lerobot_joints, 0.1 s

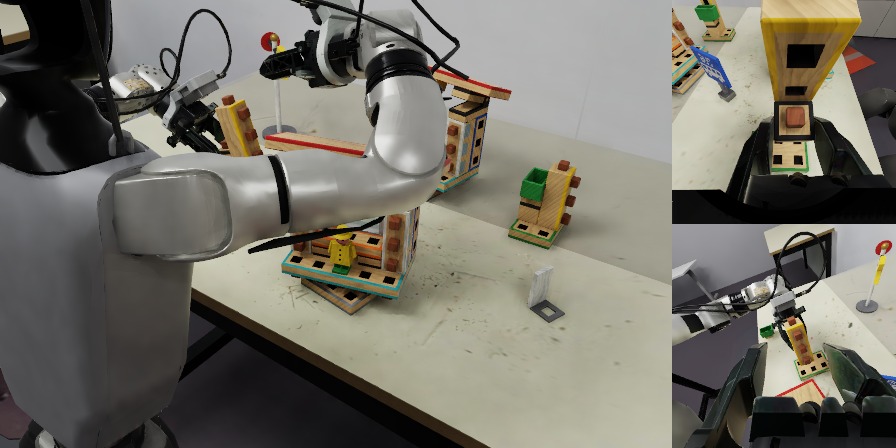R joints -90 -52 39 10 80 54 41, 310 23 275, 6 92 -38, 94 -18 -28, 50. L joints -48 53 -18 34 -27 3 -88, 314 140 123, 8 -89 -45, -100 -9 0, 31. Camera -253 -467 541, 67 49 -55, 59 -81 0
{"right_j1.pos": -89.9, "right_j2.pos": -52.0, "right_j3.pos": 39.3, "right_j4.pos": 10.1, "right_j5.pos": 80.5, "right_j6.pos": 53.6, "right_j7.pos": 41.4, "right_grip.pos": 61, "left_j1.pos": -48.2, "left_j2.pos": 53.5, "left_j3.pos": -17.8, "left_j4.pos": 34.5, "left_j5.pos": -26.6, "left_j6.pos": 2.6, "left_j7.pos": -87.5, "left_grip.pos": 38}

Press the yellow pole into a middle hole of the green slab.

{"right_j1.pos": -90.7, "right_j2.pos": -53.0, "right_j3.pos": 38.7, "right_j4.pos": 10.7, "right_j5.pos": 82.3, "right_j6.pos": 56.5, "right_j7.pos": 40.2, "right_grip.pos": 61, "left_j1.pos": -57.9, "left_j2.pos": 49.9, "left_j3.pos": -32.0, "left_j4.pos": 46.5, "left_j5.pos": -15.2, "left_j6.pos": -4.1, "left_j7.pos": -83.9, "left_grip.pos": 0}
